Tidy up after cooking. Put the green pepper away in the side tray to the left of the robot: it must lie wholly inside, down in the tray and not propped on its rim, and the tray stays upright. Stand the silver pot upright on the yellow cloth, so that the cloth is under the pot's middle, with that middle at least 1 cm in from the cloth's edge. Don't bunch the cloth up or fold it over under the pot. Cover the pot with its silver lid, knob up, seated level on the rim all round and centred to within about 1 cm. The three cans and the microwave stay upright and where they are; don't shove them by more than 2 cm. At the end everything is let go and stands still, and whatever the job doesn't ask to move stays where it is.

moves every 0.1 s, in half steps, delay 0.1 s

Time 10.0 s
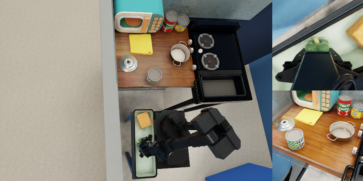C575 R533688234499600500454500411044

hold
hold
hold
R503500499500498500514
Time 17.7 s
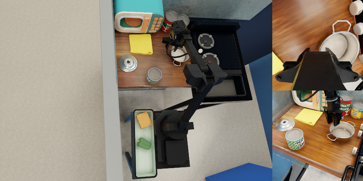C575 R566669348519598495408520534032

R505520491
R507518492
R502512492
R502508492
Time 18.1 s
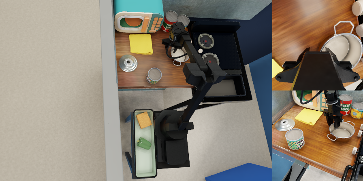C575 R567672347519598495408520534032

R503504495
R503504495
R501504494
R503504495
R500502496
hold
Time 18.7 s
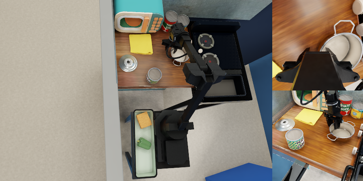C575 R567672347520598494408520534032

hold
hold
hold
hold
R500502500498498499469
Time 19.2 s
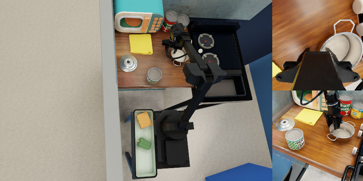C575 R567673347520598494408521534032

R500500500500498500469
R500500500500500500483
R497500501499500502494
R498500499499500502494
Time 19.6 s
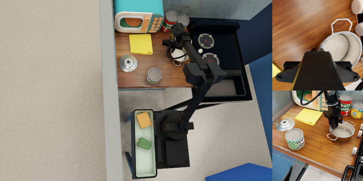C575 R568673347520598494409521535007

R498500499500500500494
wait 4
R486480497500488500494
R470460492500478500494
R457464490502468501494
R446470490502462501494
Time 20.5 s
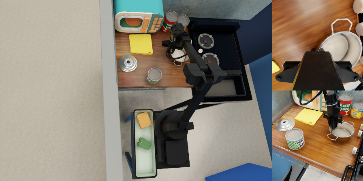C575 R565671345521598493406522524007

R441476490504460500494
R441482490506460501494
R442484493506460501494
R443486496504458500494
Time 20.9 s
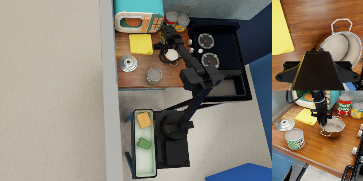C575 R554670342521598498402521498007

R444486498504458500494
R444486501504460500494
R442486504506460501494
R443486507506458501494
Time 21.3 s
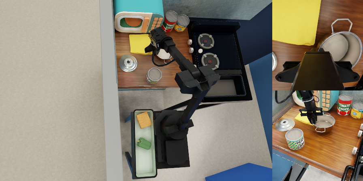C575 R544670341521598502406520474007

R442486509506458501494
R440486512506460501494
R438490516506460501494
R443492516506462501494
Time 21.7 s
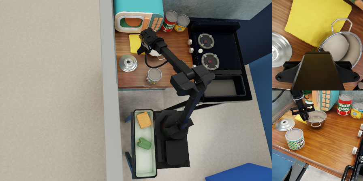C575 R534669342519598508417520448007

R460490514505476503494
R468494512503482502494
R468498512503480502494
R468498512505480503494
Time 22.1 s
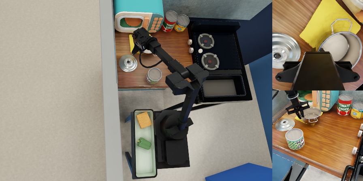C575 R527670344517598512428521434007

R469498510505484503494
R475494509505488503494
R483498506503492502494
R489502508
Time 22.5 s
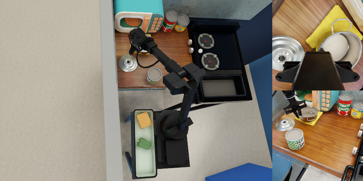C575 R523670344515598515434521428007

R492504507
R492508507
R493506505
R494504503
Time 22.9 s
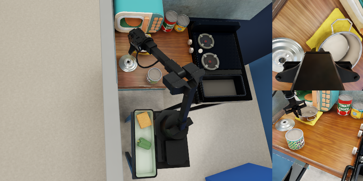C575 R523671345514598516434521428007

R494504503
R494502503
R494504503
R494504503
R495502504
R497504501
R497502498
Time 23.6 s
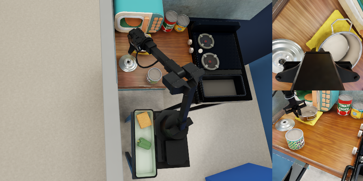C575 R522671346514598517435522428007

hold
hold
R500500500500500500530
R500500500500500500530
R501498498500500500522
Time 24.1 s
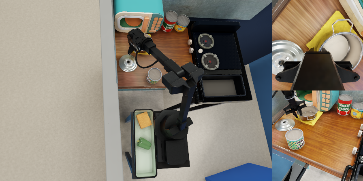C575 R522672346514598517435522427032

R500492500
R500492500
R502496501
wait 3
R498476495
R493454492
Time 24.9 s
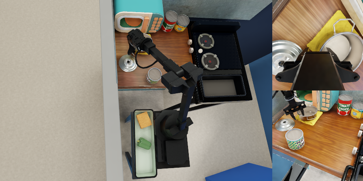C575 R522672345514598516435522427036

R482442471494506506500
R467436456490510513500
R465462448488512516500
R470484451488512516500
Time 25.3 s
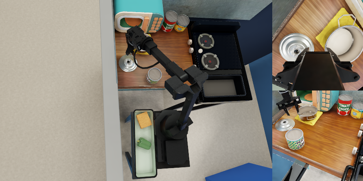C575 R517662338507599510430512429036

R483498461488510509500
R490512474493506505500
R494520483495504504500
R495522484495504504500
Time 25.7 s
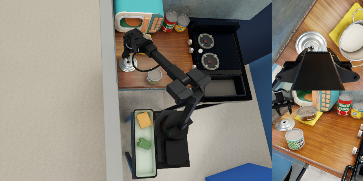C575 R514664332503600503427504432036

R497520489
R497518489496502500500
R496514491496502503500
R496516491
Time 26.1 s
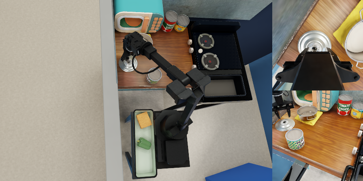C575 R513666331500600503425502433036

R499518490497502501500
R499514490497502501500
R498508495
R500506496
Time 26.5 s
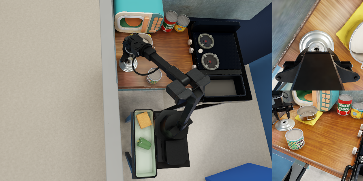C575 R513667330499600502425501434036

R500506496
R499506497
R499506497
R501504498
R501504498
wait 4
R498510499500500500514
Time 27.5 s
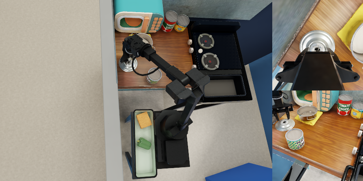C575 R513668330499600502425501434036

R500518500498500499514
R501520498498500499507
R501516498
R501514498
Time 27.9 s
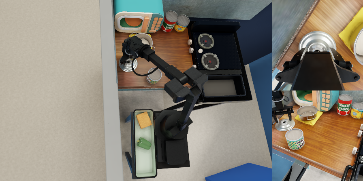C575 R513671330499600501425500434049

R501514498
R500516500
R500510500
R500504500
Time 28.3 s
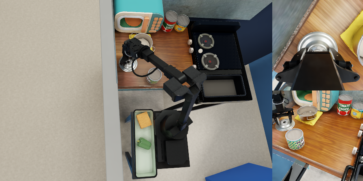C575 R513673330499600501425500434049

hold
hold
hold
R500504500
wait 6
R500502500500500500460
R498502499500500500460
R501504498498500499463
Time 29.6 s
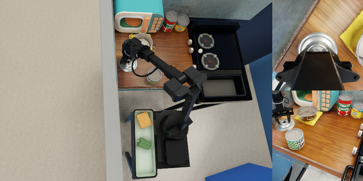C575 R512673330498600503425500434036

R501504498498500499465
R502504497498500499465
R504504497498500499465
R503504499
hold
R501476498
R501450498
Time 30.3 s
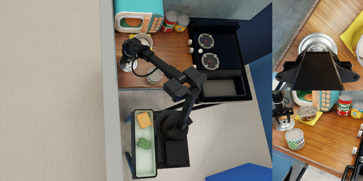C575 R512673330498600502425500434036

R504418509
R503390523507500504490
R516406550512500507490
R527430566511500509490
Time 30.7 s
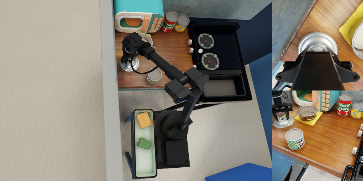C575 R513665329503600496425499434036

R538454563509504505490
R539460565509504505490
R536470559505502503490
R534470558507502504490
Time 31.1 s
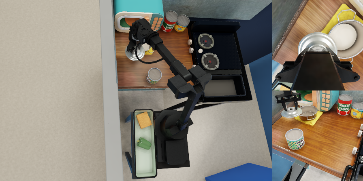C575 R521659341501600499425500434036

R525470541507502504490
R518478533507502504490
R517482530507500504490
R516482529507502504490
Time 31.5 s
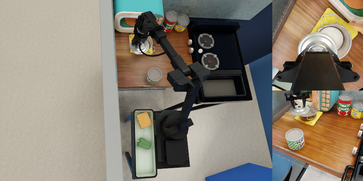C575 R525659347501600499425500434036

R515480527507502504490
R512478523508500502490
R510478519506500501490
R509476521507500504490
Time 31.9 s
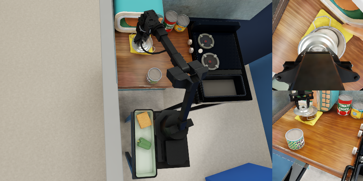C575 R527661350501600498425499434036

R511476522510500503490
R512476520508502502490
R506474517508500502490
R504472514508500502490
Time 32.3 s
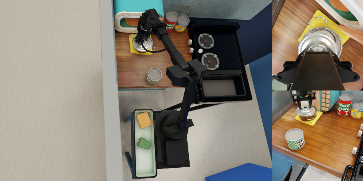C575 R528662352500600498425499434036

R503472511508500502490
R504472509508500502490
R503470511508500502490
R503470511508500502490
R503480506
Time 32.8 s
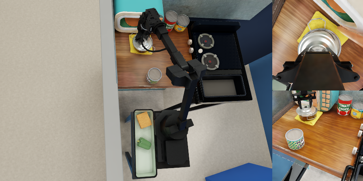C575 R528661353500600499425500434036

R503488504
R501492503
R499492502
R500492500
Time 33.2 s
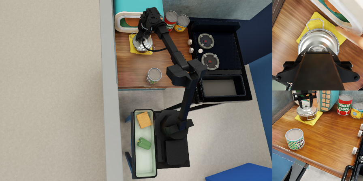C575 R529660353500600499425500434036

R500494500
hold
hold
hold
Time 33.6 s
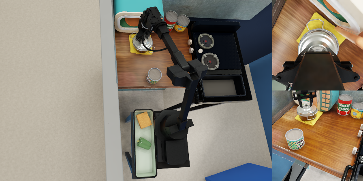C575 R529660353500600500425500434036

R502510501
R502520501
R503524499
R503526499
R504528497
R503526499
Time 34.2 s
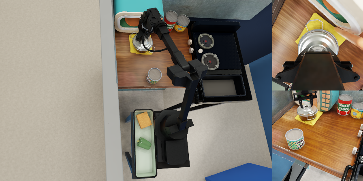C575 R529661354499600502425501434036

R505526498
R503526499
R502520497
R502518497
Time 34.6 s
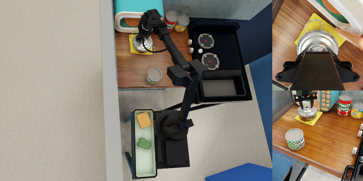C575 R529662354499600503425501434036

R502518497
R502518497
R502516497
R502516497
R502516497
R502514497
R501512498
R501510498
R502510497497500501515
R501510498497500501515
R501508498498500499512
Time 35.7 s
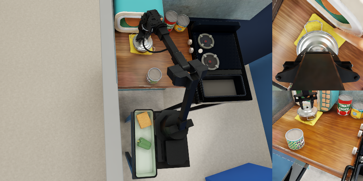C575 R529663354499600504425501434048

R500506496
R499506497
R501506498
R499504497
R499504497
R501504498
R504474497
R506448494
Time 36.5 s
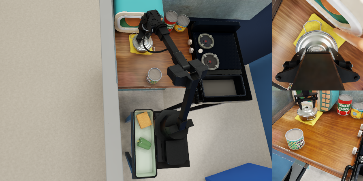C575 R529663354499600503425501434049

R530428483
R553410475508500502500
R553416479510502503500
R539432487511502504500
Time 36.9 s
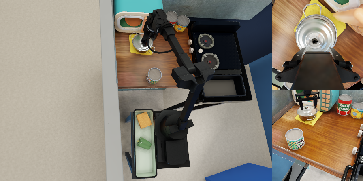C575 R536657349501600497425498434049

R525452491510500503500
R518458492508500502500
R515458494510500503500
R514460496510500503500
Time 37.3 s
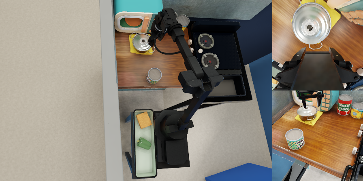C575 R542653346501600497425498434049

R513462498510500503500
R511462497510502503500
R511462497508502502500
R510462499508500502500
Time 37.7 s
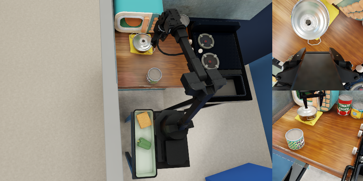C575 R544651345500600497424498434049

R506468501511500501500
R502470501510500503500
R499470502510500503500
R500470504511500501500
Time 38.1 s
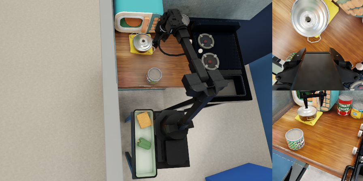C575 R545651344501600496424498434049

R500470504508500502500
R502470505510500503500
R498478503508500502500
R498486503
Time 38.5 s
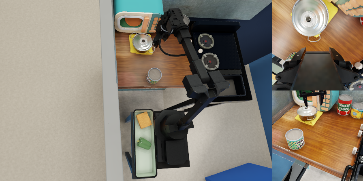C575 R545648344500600499425499434049

R499494502
R498496503
R499496502
R499496502
hold
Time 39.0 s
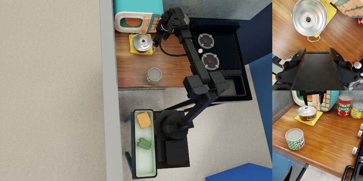C575 R545648344500600500425500434049

hold
hold
hold
hold
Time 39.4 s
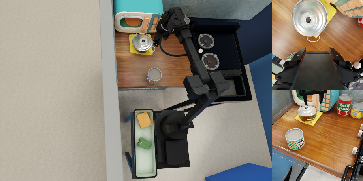C575 R545648344500600500425500434049

hold
hold
hold
hold
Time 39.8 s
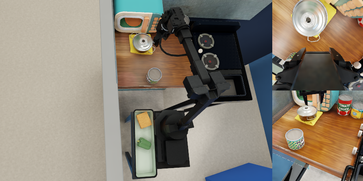C575 R545648344500600500425500434049

hold
hold
hold
hold
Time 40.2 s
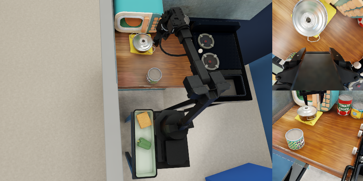C575 R545648344500600500425500434049

done
